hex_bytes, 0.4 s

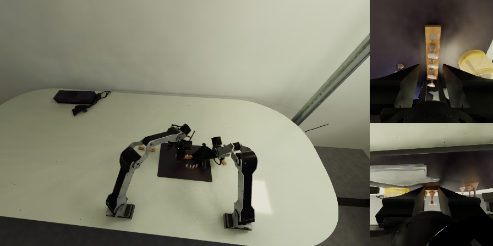R 73 891 433, -85 51 8, -10 -1 -100, 21. L 16 862 436, 25 97 -2, 9 0 100, 36. Camera 905, 2 78 63, 100 -3 0

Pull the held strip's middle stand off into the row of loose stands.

800800800800800800FFF7FB7FB8047EC815800FFF
